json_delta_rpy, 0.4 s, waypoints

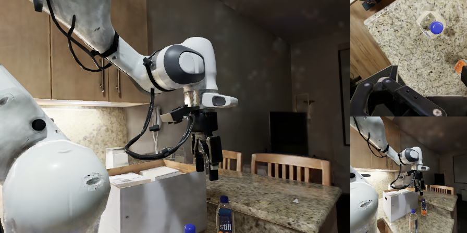R 341 -22 319, 2 -2 -100, 54 84 0, 88. Camera -91 -343 460, 71 70 3, 70 -71 -4

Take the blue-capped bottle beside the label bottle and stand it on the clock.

{"arm": {"position": {"x": -5.5, "y": 58.3, "z": -93.0}, "rotation": {"roll": 0.9, "pitch": 1.5, "yaw": -4.6}}}
